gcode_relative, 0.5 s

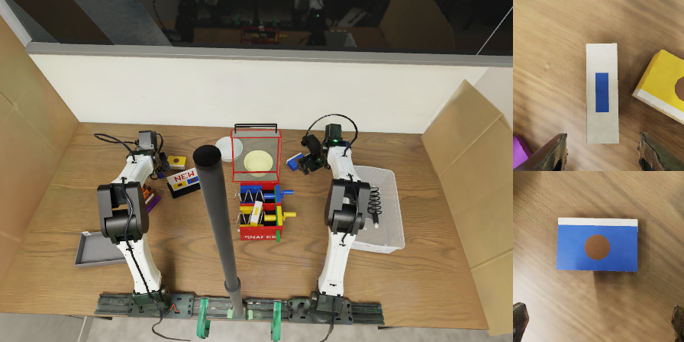R 536 -241 79, 39 30 -87, 60 -80 -1, 92. L 481 359 80, 44 23 -87, 47 -88 0, 45. Camera -112 -36 1008, 54 0 -84, 3 -100 2

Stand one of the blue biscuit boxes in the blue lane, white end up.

T1 G91 G1 X0.0 Y0.0 Z0.0 A0.0 B0.0 C0.0 S92.5
T2 G91 G1 X9.9 Y7.1 Z-17.2 A0.1 B0.5 C0.5 S45.3
